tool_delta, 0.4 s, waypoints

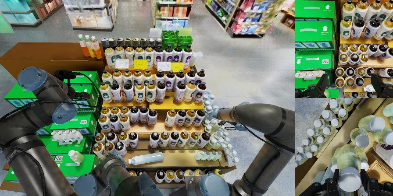R 657 1011 576, -7 99 14, -76 4 -65, 46. L -348 554 449, 1 88 47, 100 -3 3, 88. Camera 1259, 1 77 64, 100 -2 0

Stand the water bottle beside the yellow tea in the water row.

R508503550500500500460
